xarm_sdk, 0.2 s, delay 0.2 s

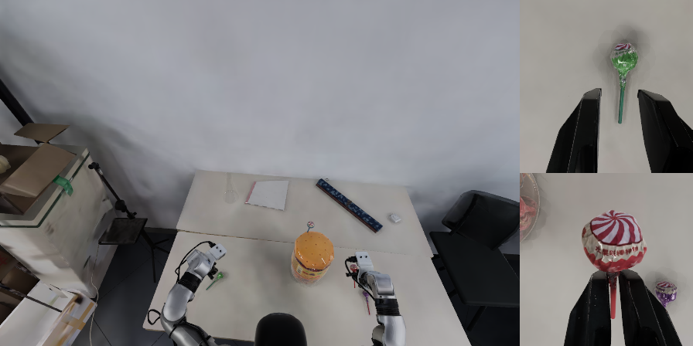R 328 -305 123, 46 6 -89, 12 -99 -1, 4. L 324 242 92, 22 -22 -95, -67 -74 2, 21. Camera -57 64 1064, 69 2 -72, 6 -100 3
right.set_servo_cartesian([328.1, -304.9, 123.5, -179.4, -27.7, 6.5])
right.set_gripper_position(44)
left.set_servo_cartesian([323.7, 242.0, 91.6, 179.0, -18.4, -41.6])
left.set_gripper_position(218)

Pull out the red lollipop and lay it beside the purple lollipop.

right.set_servo_cartesian([304.4, -326.9, 73.8, -180.0, -16.6, 2.8])
right.set_gripper_position(0)
left.set_servo_cartesian([323.6, 241.9, 91.6, 179.1, -18.4, -41.7])
left.set_gripper_position(222)
